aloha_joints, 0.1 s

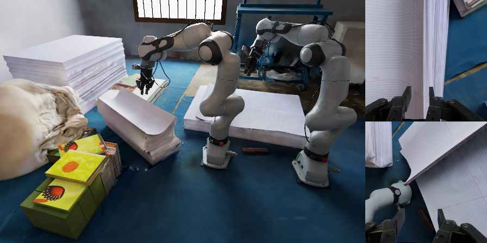R joints 28 18 4 -81 27 83 -29, 425 145 391, -46 27 -85, 74 -42 -53, 56. L joints 27 -8 42 -121 21 115 0, 122 794 313, -21 12 -97, 84 -49 -24, 32. Camera -1055 219 938, 80 21 -56, 25 -97 -1
[0.476, -0.133, 0.726, -2.112, 0.373, 2.011, -0.004, 0.37, 0.487, 0.309, 0.066, -1.422, 0.467, 1.441, -0.510, 0.64]

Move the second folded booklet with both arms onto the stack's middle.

[0.476, -0.133, 0.726, -2.112, 0.373, 2.011, -0.004, 0.37, 0.486, 0.304, 0.065, -1.433, 0.469, 1.448, -0.510, 0.63]
